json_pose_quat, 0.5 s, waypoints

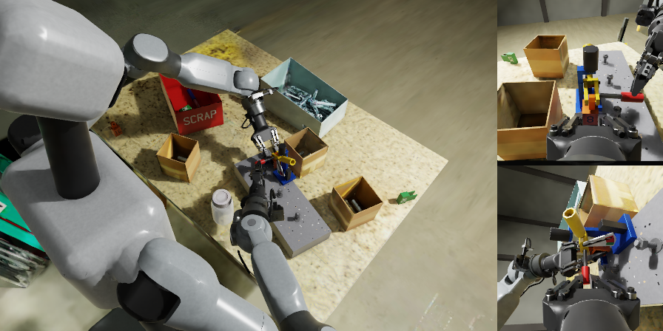R 485 9 119, 73 64 -25, -9 -28 -96, 15. L 557 1 75, -20 -76 -62, -97 25 -1, 27. Camera -48 -480 1045, 43 44 -79, 71 -70 0
{"right": {"position": [0.485, 0.009, 0.119], "rotation": [0.536, -0.744, 0.270, -0.295], "gripper": 0.015}, "left": {"position": [0.557, 0.001, 0.075], "rotation": [0.344, 0.548, -0.713, 0.269], "gripper": 0.027}}

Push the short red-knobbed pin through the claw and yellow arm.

{"right": {"position": [0.481, 0.012, 0.118], "rotation": [0.537, -0.745, 0.269, -0.292], "gripper": 0.000}, "left": {"position": [0.558, 0.001, 0.076], "rotation": [0.343, 0.542, -0.716, 0.275], "gripper": 0.000}}
